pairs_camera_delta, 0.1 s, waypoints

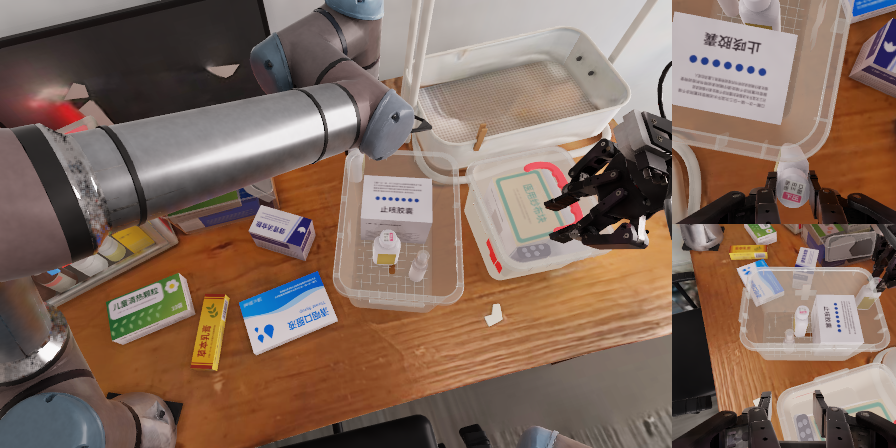R 294 -6 523, -37 39 84, 10 -89 45, 41. L 37 -153 780, 5 46 89, -100 9 1, 30. Camera 747, -5 -45 -89

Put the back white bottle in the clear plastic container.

R: position x=+1 y=-1 z=+0 rotation rx=+0.1 ry=+0.0 rz=+0.0 grip=+1 | L: position x=-2 y=-50 z=-82 rotation rx=+0.3 ry=+0.2 rz=-0.4 grip=-30
